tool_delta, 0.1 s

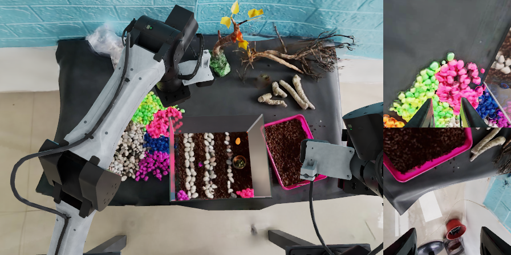R 307 503 77, 23 91 35, 1 -36 93, 55. L -32 630 236, 10 99 -3, 36 -7 -93, 24. Camera 729, 1 97 24, 100 -1 0

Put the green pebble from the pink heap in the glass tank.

R500500500500500500501 L504499530496499496501
